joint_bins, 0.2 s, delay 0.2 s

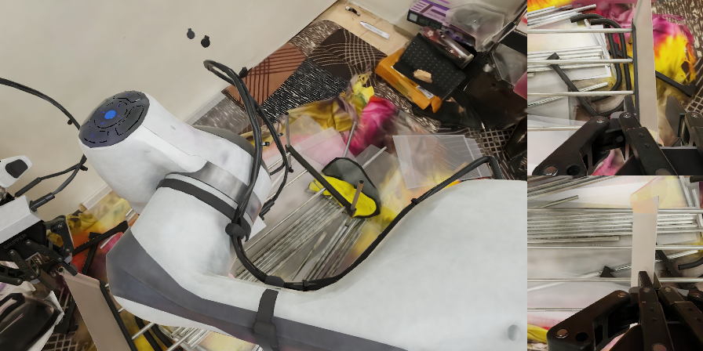R joints 20 3 18 -110 1 106 25, 422 33 308, -11 -6 -99, -21 98 -4, 2. L joints 6 15 -6 -95 -5 79 -11, 485 276 301, -52 -12 -84, -18 98 -3, 35. Camera 242 11 890, 40 -20 -90, -44 -90 0

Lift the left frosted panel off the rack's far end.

133 137 131 132 125 133 137 0 128 129 128 124 129 133 130 100
